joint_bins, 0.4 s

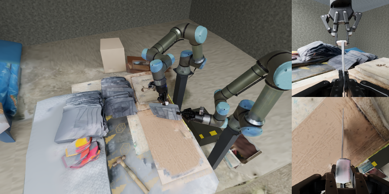R joints 118 -58 66 -94 -76 -104, 513 121 209, -18 17 -97, -74 -68 2, 31. L joints 53 -88 150 -59 95 3, 434 196 139, 74 -68 -5, -68 -74 -4, 5. Camera 959 823 1057, -28 -66 -70, -92 40 0

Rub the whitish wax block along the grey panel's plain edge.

122 130 127 131 134 121 0 128 128 128 128 128 128 1
